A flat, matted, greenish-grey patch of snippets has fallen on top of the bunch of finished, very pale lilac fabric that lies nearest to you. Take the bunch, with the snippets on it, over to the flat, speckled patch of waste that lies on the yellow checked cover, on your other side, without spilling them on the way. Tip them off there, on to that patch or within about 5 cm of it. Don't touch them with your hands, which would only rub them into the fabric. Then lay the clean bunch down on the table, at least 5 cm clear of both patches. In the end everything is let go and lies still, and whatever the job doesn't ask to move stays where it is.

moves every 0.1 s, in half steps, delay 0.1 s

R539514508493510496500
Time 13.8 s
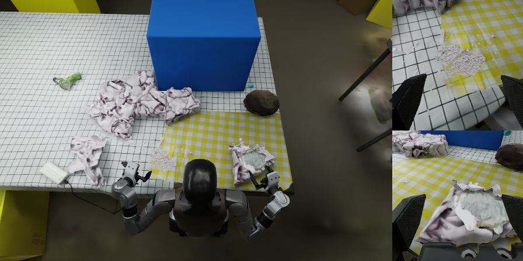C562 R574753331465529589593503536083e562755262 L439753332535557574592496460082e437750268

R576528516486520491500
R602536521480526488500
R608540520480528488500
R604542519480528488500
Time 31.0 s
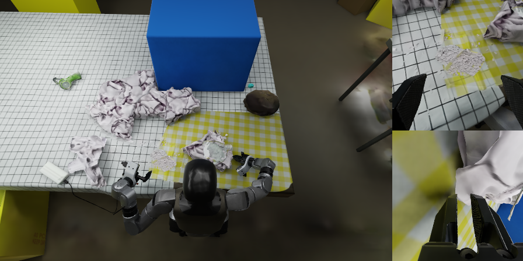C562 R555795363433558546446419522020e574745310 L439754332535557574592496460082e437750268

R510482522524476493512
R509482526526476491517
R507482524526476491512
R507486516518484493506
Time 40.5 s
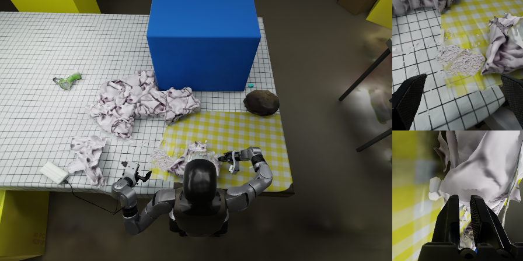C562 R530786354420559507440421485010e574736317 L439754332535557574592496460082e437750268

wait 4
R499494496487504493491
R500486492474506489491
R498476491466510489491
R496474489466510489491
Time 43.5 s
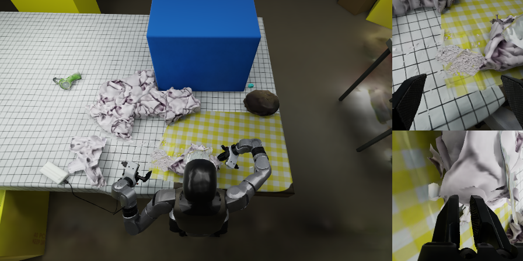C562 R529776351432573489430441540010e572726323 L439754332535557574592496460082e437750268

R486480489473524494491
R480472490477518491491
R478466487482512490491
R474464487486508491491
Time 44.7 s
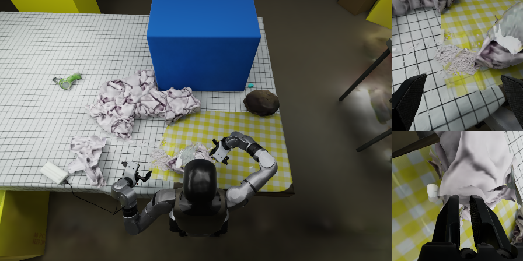C562 R516757348441580485428457555010e572712322 L439754332535557574592496460082e437750268

R488486498
R496494499
R496496497
R498498500
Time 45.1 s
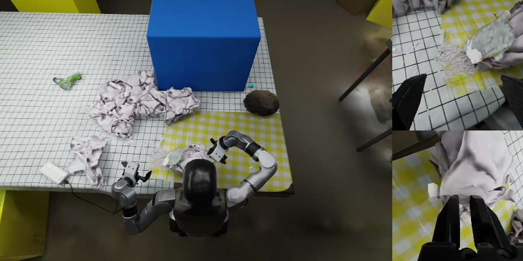C562 R515756348441580486428457554010e572712322 L439754332535557574592496460082e437750268

hold
hold
hold
hold
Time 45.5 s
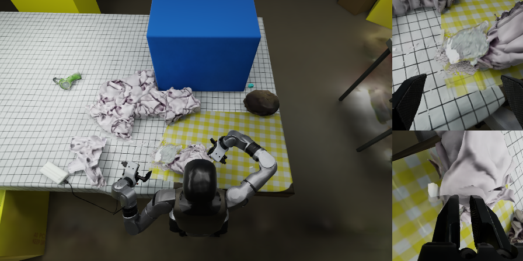C562 R515756348441580485428457554010e572712322 L439754332535557574592496460082e437750268

hold
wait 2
R528496502502504500491
R556490503504506499491
R576494507512506500491
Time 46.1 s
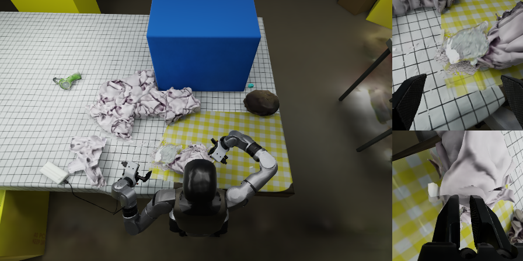C562 R521755348441580488429456555010e575712319 L439754332535557574592496460082e437750268

R578500510516504499491
R581514512525502499491
R582524517531502496491
R584536519538502495491
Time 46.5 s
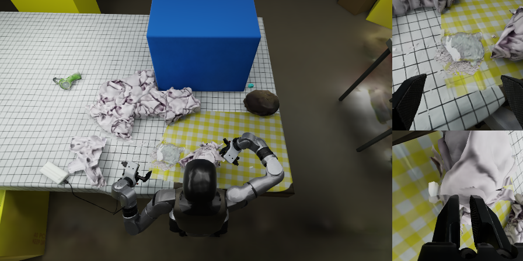C562 R535758351440580501431448550010e580713312 L439754332535557574592496460082e437750268

R585544522544502495491
R585550522544504493491
R585554523542506492491
R585558525538510492491e514522470
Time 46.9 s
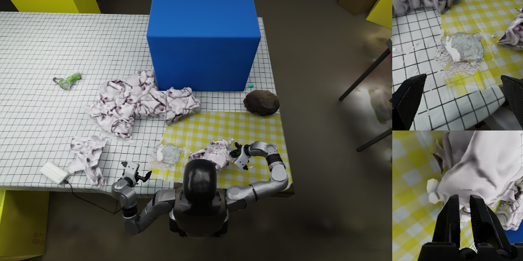C562 R548767353441577522432437538010e583715306 L439754332535557574592496460082e437750268

R587562526537514491491e511526474
R585558532537520489491
R584554540537522489491
R581556535531524490491
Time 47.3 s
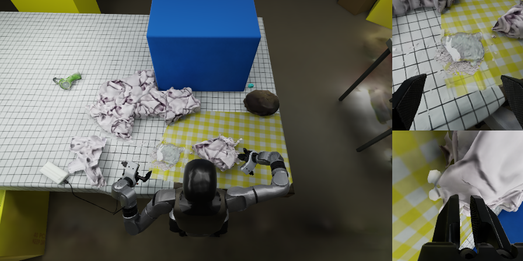C562 R561778357445572542436431534010e584720303 L439754332535557574592496460082e437750268

R578556528524524491491
R575552521520522492491
R576550516518520491491
R573544511514518491491
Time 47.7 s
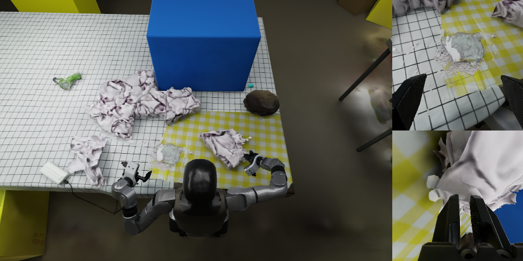C562 R570787361451566558440427533010e583727304 L439754332535557574592496460082e437750268

R570540506510518490491
R569538504508516491491
R569536500506516491491
R554526495502510490491
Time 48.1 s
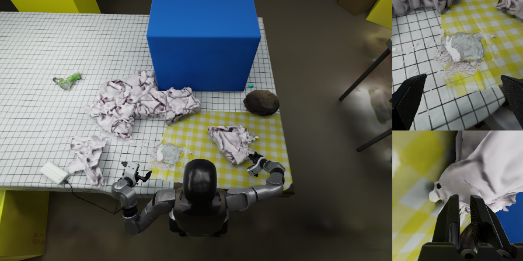C562 R577792364456562566443425533010e582732306 L439754332535557574592496460082e437750268

R537514491498506489491
R523508488496502491491
R515508487496500491491
R515508487495500493491
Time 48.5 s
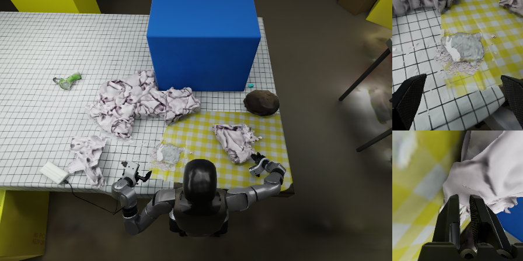C562 R580793364459561567443425533009e581734307 L439754332535557574592496460082e437750268

R515508489495500493491
R513508488495500495491
R508506491
R505504495
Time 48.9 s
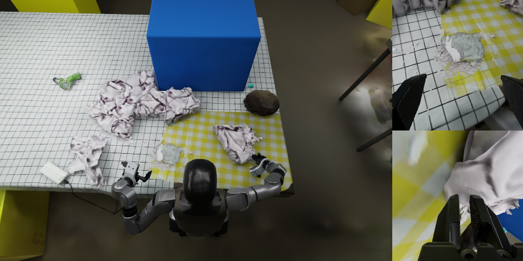C562 R582793363460563566441427535009e581734306 L439754332535557574592496460082e437750268

R505502497
hold
hold
hold
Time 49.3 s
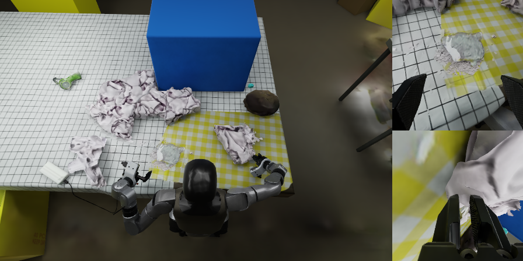C562 R582794363461564566441427535009e581733306 L439754332535557574592496460082e437750268

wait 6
R498496500502500500514
R500492498502500500510
R501486496500500500525
R503480495500500500518
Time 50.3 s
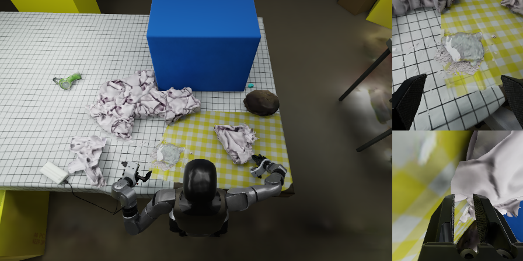C562 R583792362461565566440428535031e582732305 L439754332535557574592496460082e437750268

R509474486502502502510
R511468478
R514456472
R512446470
